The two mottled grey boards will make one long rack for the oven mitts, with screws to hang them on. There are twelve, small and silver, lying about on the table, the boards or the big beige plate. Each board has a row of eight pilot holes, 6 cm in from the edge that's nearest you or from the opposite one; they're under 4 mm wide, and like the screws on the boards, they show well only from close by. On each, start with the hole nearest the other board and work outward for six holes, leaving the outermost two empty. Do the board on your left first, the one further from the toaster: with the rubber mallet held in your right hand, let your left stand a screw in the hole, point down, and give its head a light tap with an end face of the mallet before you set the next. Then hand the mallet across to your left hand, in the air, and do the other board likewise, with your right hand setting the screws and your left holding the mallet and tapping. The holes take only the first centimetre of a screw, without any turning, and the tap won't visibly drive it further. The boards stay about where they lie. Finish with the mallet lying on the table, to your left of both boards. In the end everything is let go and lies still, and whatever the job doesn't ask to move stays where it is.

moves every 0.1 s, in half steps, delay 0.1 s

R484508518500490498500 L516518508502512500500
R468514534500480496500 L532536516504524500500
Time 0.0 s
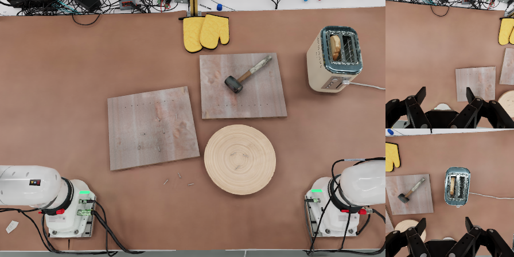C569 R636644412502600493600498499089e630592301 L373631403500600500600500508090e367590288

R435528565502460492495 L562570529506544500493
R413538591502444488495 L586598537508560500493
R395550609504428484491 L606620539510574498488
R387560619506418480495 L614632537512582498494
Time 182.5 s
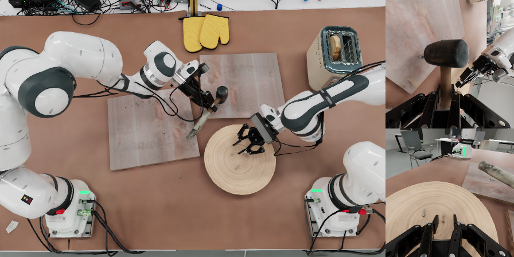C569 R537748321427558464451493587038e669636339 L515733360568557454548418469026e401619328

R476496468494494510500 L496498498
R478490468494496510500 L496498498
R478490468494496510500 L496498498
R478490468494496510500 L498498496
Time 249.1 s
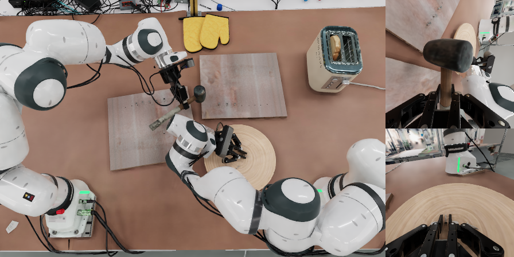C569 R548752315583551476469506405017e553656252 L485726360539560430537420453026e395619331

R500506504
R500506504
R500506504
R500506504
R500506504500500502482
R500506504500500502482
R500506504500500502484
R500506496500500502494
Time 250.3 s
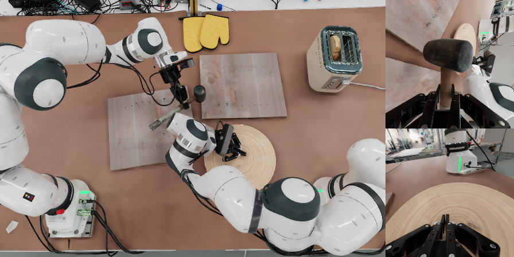C569 R547751318582553477469506405006e553656253 L485726360539560430537420453026e395619331

R506438490502498502494
R510440488502498506494
R516440494506494518494
R520440504508490528494
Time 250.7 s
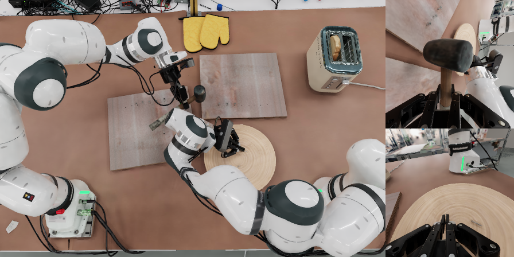C569 R545746322580557481472508404006e554654250 L485726360539560430537420453026e395619331

R524440512510488542494
R526440512508486552494
R530444516505484560494
R534450518501484564494
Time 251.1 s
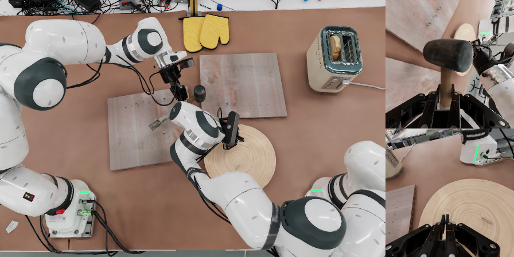C569 R543740333565576497482512402006e561647240 L485726360539560430537420453026e395619331

R538458522497482568494
R540468528493478572494
R540476536489474576494
R540486540485472578494
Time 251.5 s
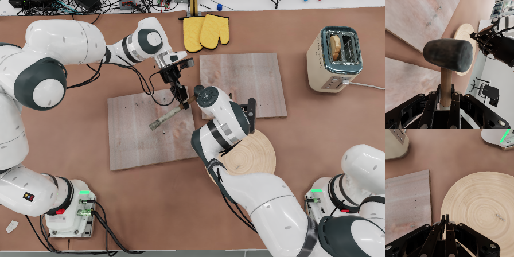C569 R544732346533594511493515401006e570635234 L485726360539560430537420453026e395619331

R536496544477470578494
R528506546471466578494e581314651
R518518544465466576494e582312701
R502524546461464576494
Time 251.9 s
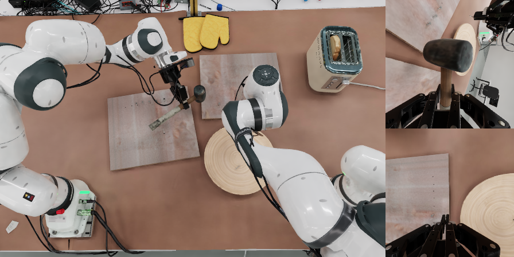C569 R550729362498599515507515401006e576619245 L485726360539560430537420453026e395619331

R488526542459468572494
R474522540461468568494
R458516534467472560494
R448508528474474554494
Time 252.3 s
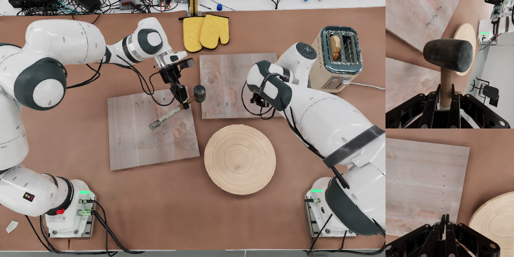C569 R556734373471596500519505402006e582605272 L485726360539560430537420453026e395619331

R444510513478478542494
R448518500482482532494
R452532486484486520494
R456544476488488514494
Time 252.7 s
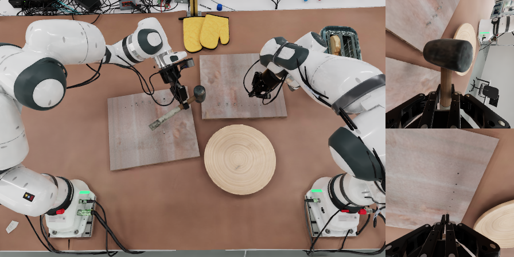C569 R554737380456589492525504403006e585603290 L485726360539560430537420453026e395619331

R462546472488490508494
R468548472490492504494
R472538472490494504494
R472526474492494504494
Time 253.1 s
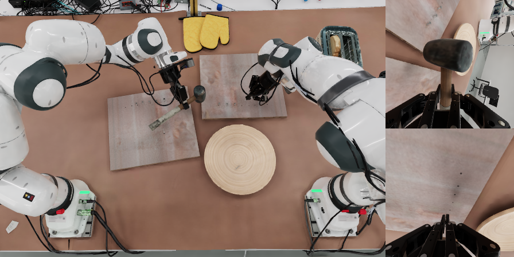C569 R553744379455589491526503403006e581607294 L485726360539560430537420453026e395619331

R470512474490494506494
R468500476490494508494
R468492476490494510494
R468490476490494510494
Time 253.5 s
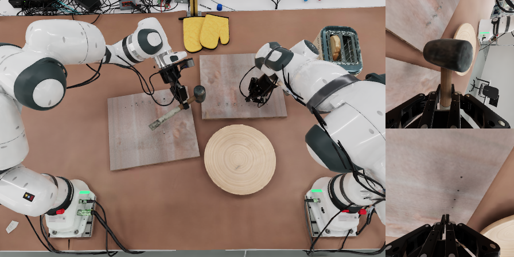C569 R553747379457590491526503403006e578609294 L485726360539560430537420453026e395619331

R468490474490494510494
R468492472490494510494
R474492476492496508494
R482494484496496504494
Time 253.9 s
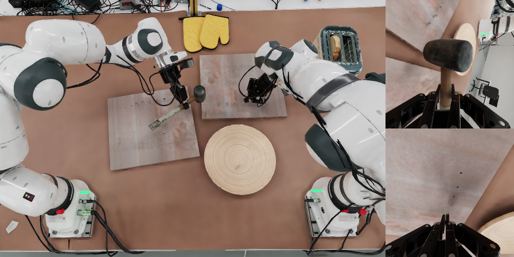C569 R551747377454588487528500404006e578610294 L485726360539560430537420453026e395619331

R490494490
R496494494
R500494496
R500496496
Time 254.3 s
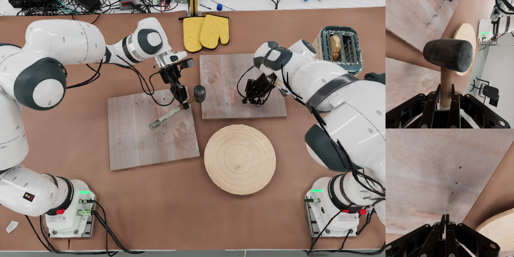C569 R549746376454587486529500404006e578609294 L485726360539560430537420453026e395619331

R500496496
R500496496
R500496496
R500496496
R502496496
R504498496
R504500496
R506502496
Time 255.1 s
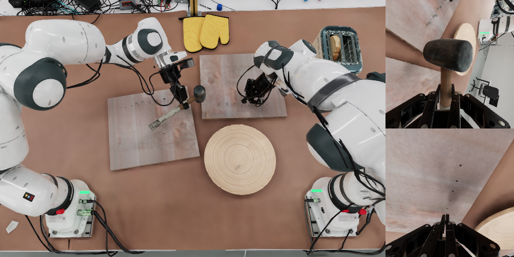C569 R549746376453587486529500404006e579609294 L485726360539560430537420453026e395619331

R506502498
R506502498
hold
hold
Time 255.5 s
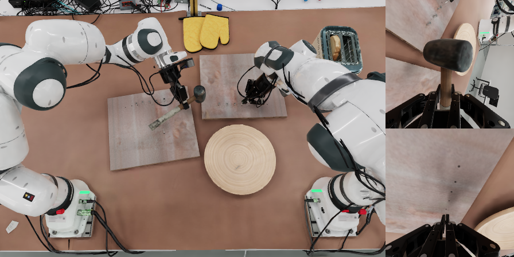C569 R549746376453587486529500404006e579609294 L485726360539560430537420453026e395619331

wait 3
R500502500
R500506500
R500510500
R500512500
R500512502
R498512502
R498512504
R498512504
R498514504
R498514504
R498514506
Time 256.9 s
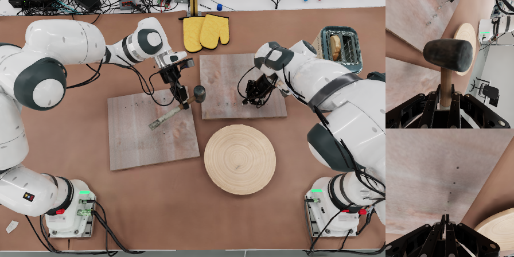C569 R550747375454587485529499404006e579609294 L485726360538560430537420453026e395619331

R500512508
R500512508
R500512510
R498510510
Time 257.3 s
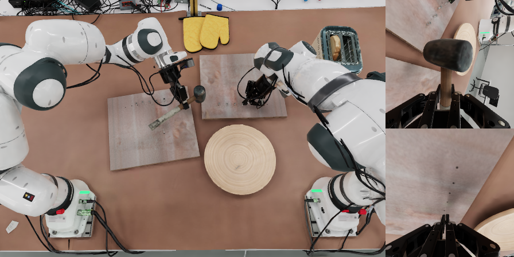C569 R550747375453587485529499404006e579609295 L485726360538560430537420453026e395619331

R500510508
R498508508
R498506506
R496504506
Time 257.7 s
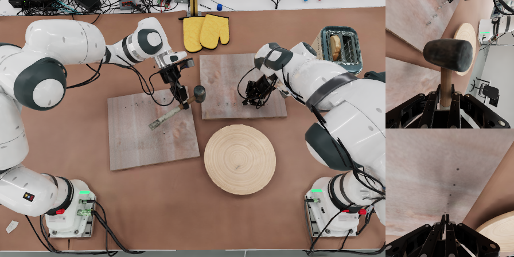C569 R550748376453587486529500404006e578610295 L485726360538560430537420453026e395619331

R496502504
R498500500
hold
hold
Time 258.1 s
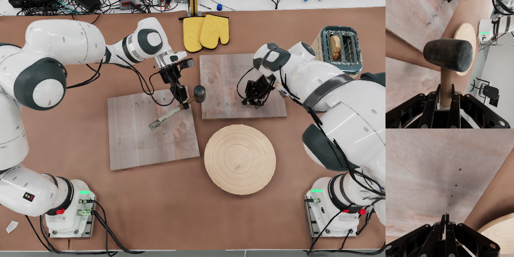C569 R550749376454588486529500404006e577611295 L485726360538560430537420453026e395619331

R498500498
R498500498
R498502498
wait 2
R502504498
R502504498
R502504498
R502506498
R502506498
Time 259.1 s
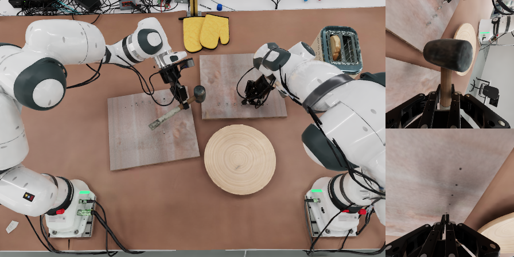C569 R549749376453587486528500404006e577611295 L485726360538560430537420453026e395619331

R502506498
R502510498
R502512498
R502514498
R502518498
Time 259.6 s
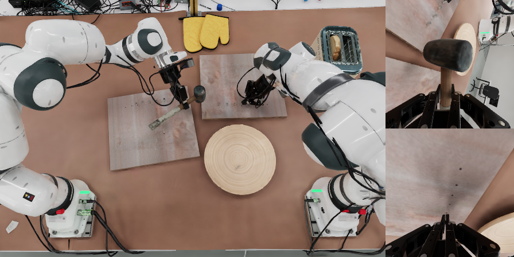C569 R549749376452587486528500404006e577611296 L485726360538560430537420453026e395619331

R502520498
R502522498
R502522498
R502522496
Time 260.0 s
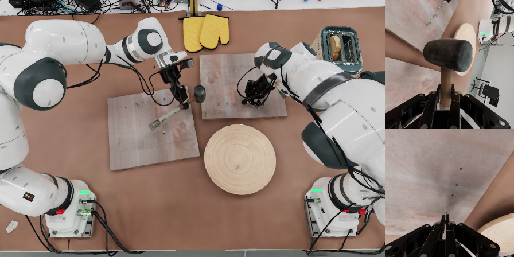C569 R549749376451586486528500404006e577611296 L485726360538560430537420453026e395619331

R502522496
R504522496
R504522496
R504522496
R504522496
R504522496
R504522496
R504522496
R504522496
R504522496
R504522496
R504510496
R506500496
R506494496
R506486496
R506482494
R506476494
R508478496
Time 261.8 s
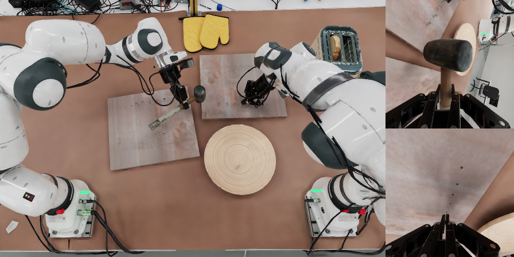C569 R548748376451586486529501404006e577611296 L485726360538560430537420453026e395619331

R510482496
R510484494
R510486494
R510486494
R510486494
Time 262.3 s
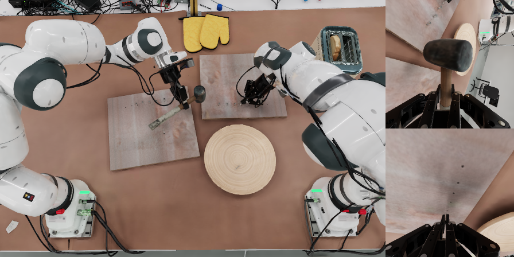C569 R549748376452587486529501404006e577611295 L485726360538560430537420453026e395619331

R508486494
R504488494
R500490492
R500492492
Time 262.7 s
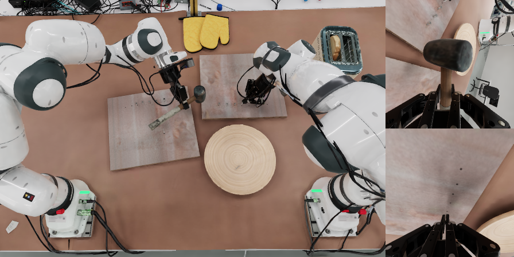C569 R550747377455588486529500404006e577610294 L485726360538560430537420453026e395619331

R498492494
R498492496
R496492498
R498496500
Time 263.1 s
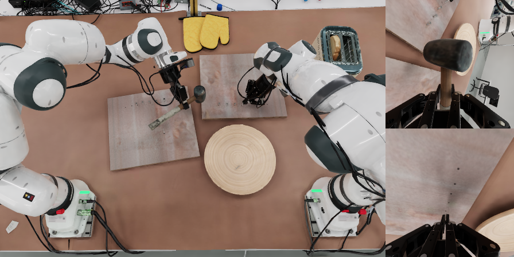C569 R550746376454588486529500404006e578609294 L485726360538560430537420453026e395619331

hold
hold
R502504504
R502504504
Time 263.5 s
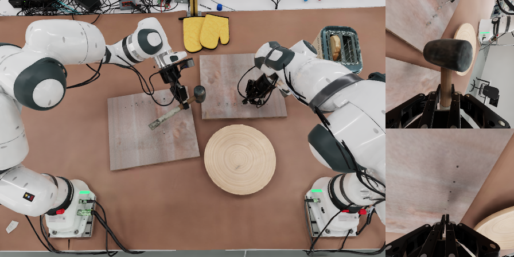C569 R550746375453587486528500404006e579609294 L485726360538560430537420453026e395619331

R502504504
R502504504
R500504504
R500504502
R498504502
R498504502
R498506502
R500510502
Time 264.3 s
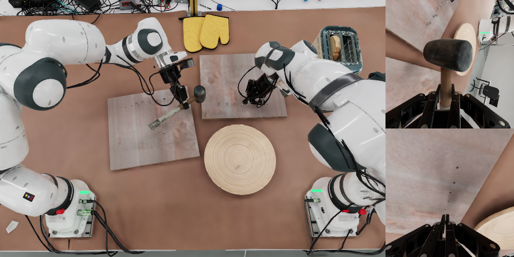C569 R550746375453587486528499404006e579609294 L485726360538560430537420453026e395619331

R500512504
R500514504
R500512506
R500512506
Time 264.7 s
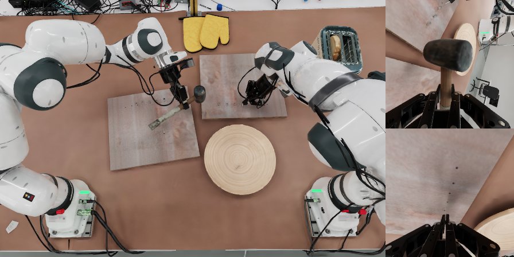C569 R550747375453587485529499404006e579609295 L485726360538560430537420453026e395619331

R500510508
R498510508
R498510508
R498510508
R500510508
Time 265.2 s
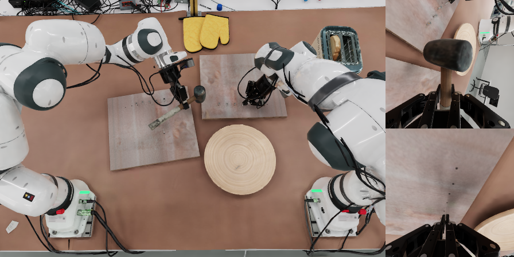C569 R550747375454587485529499404006e578609295 L485726360538560430537420453026e395619331

R498508508
R498506506
R498504502
hold
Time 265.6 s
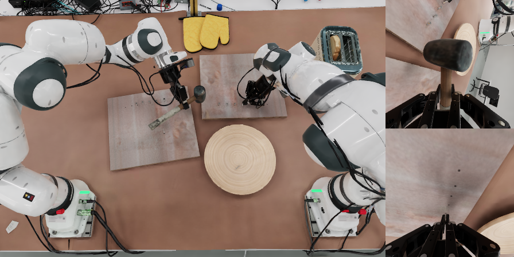C569 R550749376454588486529500404006e577611295 L485726360538560430537420453026e395619331

hold
hold
hold
R498500496
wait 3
R498502496
R498502496
R498502496
R500502496
R500504496
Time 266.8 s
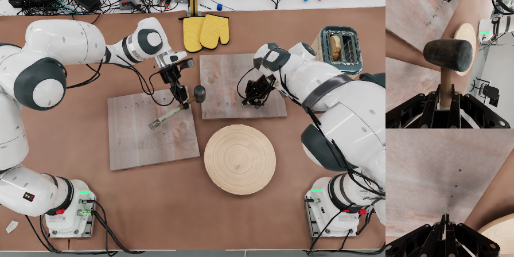C569 R550749376453587486528500404006e577611295 L485726360538560430537420453026e395619331

R500504496
R500504496
R500504496
R500504496
R500506496
R500506496
R500506496
R500508496
R500510496
R500512498
R500512500
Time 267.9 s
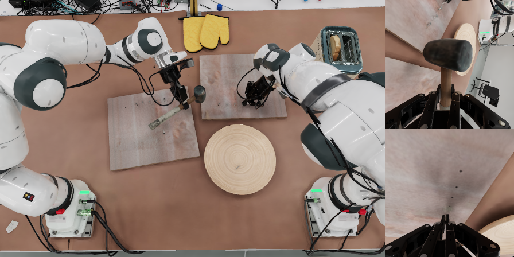C569 R550750376453587486529500404006e576611296 L485726360538560430537420453026e395619331

R502510502
R502508502
R502508502
R502506502
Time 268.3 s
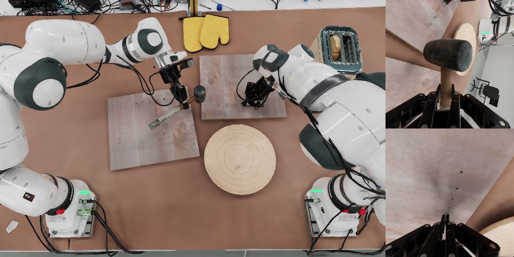C569 R550751375453587486529500404006e576612296 L485726360538560430537420453026e395619331

R502506502
R502506502
R502506504
R502506504
R502506504
R502506504
R502506504
R502506504
R502506504
R502506504
R502506504
R502502500
R502498498
R502496498500500498514
R502494498500500498512
R502478498500500498512
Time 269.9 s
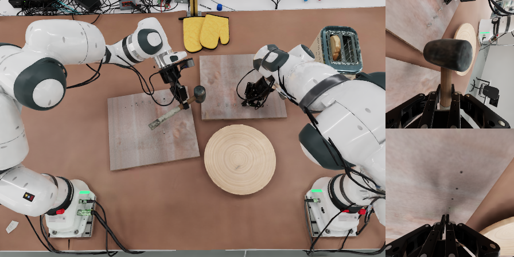C569 R549751375453587485529499404018e576612296 L485726360538560430537420453026e395619331

R504460504
R508440508
R510424508
R508418506
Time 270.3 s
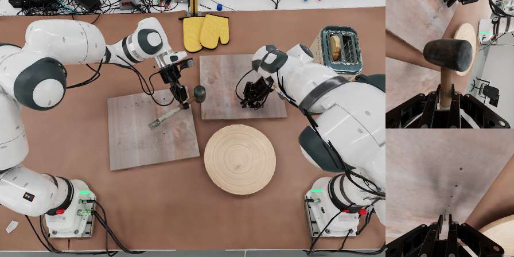C569 R549749375454588485531500405018e576611294 L485726360538560430537420453026e395618331

R506416500498506502500
R506422486500498506500e586432487 L526502500
R508428472502488510500e594430491 L552504500498498500490
R508426448508468516500 L598508501498496502490
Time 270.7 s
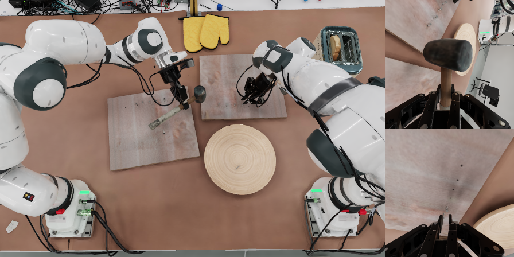C569 R549742374455588484533500406018e580607291 L486726359539560430537420452026e396619331

R509422432514452522500 L638512503496492504490
R505420414520438532500 L678518508496490504490
R501422400522428538500 L702526510494488504490
R497434398520430540504 L708534514492488504490
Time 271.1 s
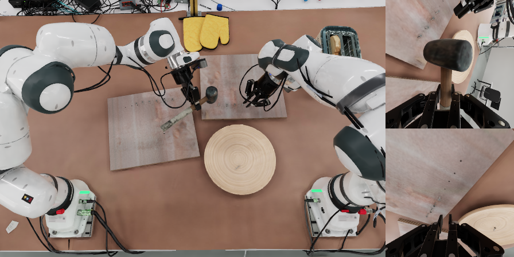C569 R550734365454586478560512421018e593599288 L504725358539562432539422451026e403624331

R491448418514448536500e777444583 L654534517490490502490
R485458416514448540500e785470599 L646538521490490502490
R485474412518440542500e775492609 L622540523492490502490
R483484402526426544500e767510614 L614538523492492502490
